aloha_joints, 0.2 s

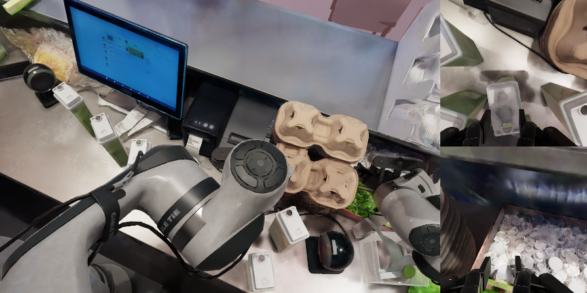R joints 111 -61 -116 -131 -146 153 88, 597 -222 74, 69 20 -70, 27 -96 0, 35. L joints 2 -37 -48 -156 -28 128 -47, 285 58 227, 10 4 -99, 41 -91 0, 40. Camera 105 27 906, 41 18 -89, 41 -91 0
[0.037, -0.650, -0.830, -2.719, -0.480, 2.235, -0.817, 0.45, 1.935, -1.059, -2.030, -2.281, -2.551, 2.666, 1.536, 0.39]

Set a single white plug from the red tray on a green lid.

[0.036, -0.652, -0.830, -2.719, -0.483, 2.234, -0.814, 0.45, 1.930, -1.053, -2.028, -2.286, -2.549, 2.666, 1.537, 0.39]
